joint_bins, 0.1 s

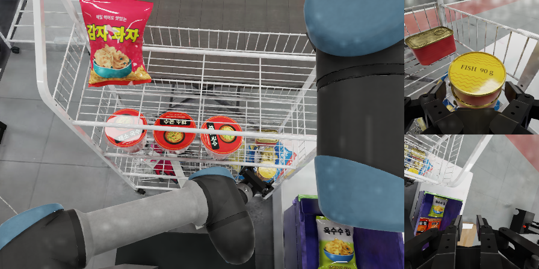R joints -179 -112 117 -107 -123 -23, 373 -247 361, 19 -54 -82, 28 -77 57, 22. L joints -245 30 58 -235 -71 -12, 466 -232 -466, 64 -58 -50, -67 -74 0, 85. Camera 149 7 756, 36 3 -93, 7 -100 0

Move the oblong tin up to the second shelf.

128 128 128 128 128 128 66 126 123 142 120 130 127 254
